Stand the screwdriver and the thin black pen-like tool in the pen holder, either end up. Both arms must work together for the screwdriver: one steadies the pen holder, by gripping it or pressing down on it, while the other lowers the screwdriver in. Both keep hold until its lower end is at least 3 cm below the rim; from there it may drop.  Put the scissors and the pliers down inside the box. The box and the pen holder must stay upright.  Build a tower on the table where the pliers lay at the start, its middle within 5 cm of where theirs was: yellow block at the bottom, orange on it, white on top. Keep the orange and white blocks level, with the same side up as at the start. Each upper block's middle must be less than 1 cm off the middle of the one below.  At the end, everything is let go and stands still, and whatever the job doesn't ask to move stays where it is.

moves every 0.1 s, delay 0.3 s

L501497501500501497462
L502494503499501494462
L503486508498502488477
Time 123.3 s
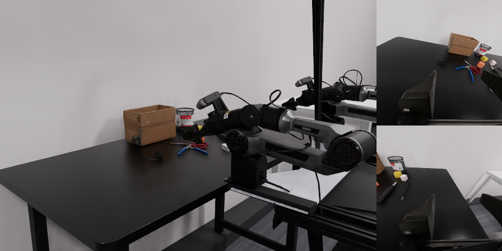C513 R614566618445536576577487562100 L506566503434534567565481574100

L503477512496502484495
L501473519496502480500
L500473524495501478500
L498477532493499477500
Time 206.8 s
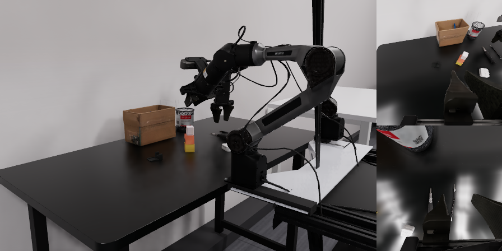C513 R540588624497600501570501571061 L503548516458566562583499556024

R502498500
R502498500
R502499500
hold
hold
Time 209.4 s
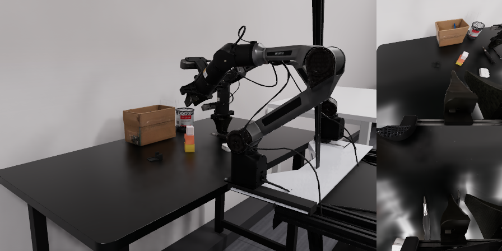C513 R541600624501600499572500570029 L503548516458566562583499556024

R500503499500499500493
R500503499500499500493
R500503499500500500493
R500499500
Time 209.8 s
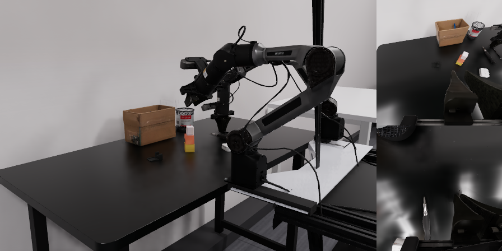C513 R541600624501600499572500569008 L503548516458566562583499556024

R500496500
R500484500501499502493
R500473500501500503493
R500459500502500504493
R500449500502500505493
R501455500502500504493
R500463501502500504493
R500476501
R501484501
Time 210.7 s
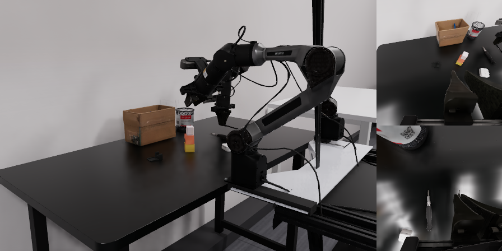C513 R541590624496600501572502570008 L503548516458566562583499556024

R501488501
R501489501
R501490501
R501490501
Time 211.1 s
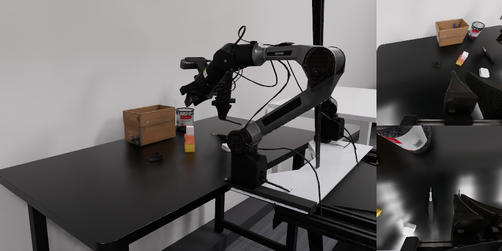C513 R540585624494600502572503570008 L503548516458566562583499556024

R500491501
R500494502
R499497502
hold
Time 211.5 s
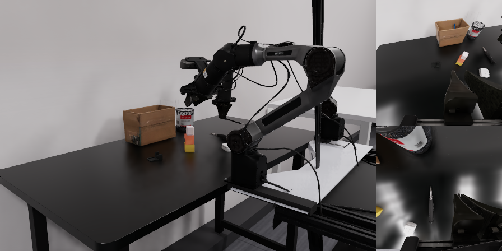C513 R541583624494600502572503570008 L503548516458566562583499556024

hold
hold
hold
R495499501501499502493
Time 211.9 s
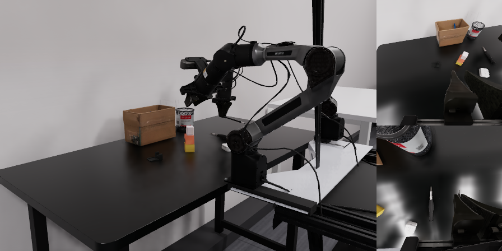C513 R540582624493600502572503570008 L503548516458566562583499556024

R490497503502498505493
R478491507505497512493
R467485511508495518493
R460478513511493522493
R459475512512493523493
R460472511512493523493
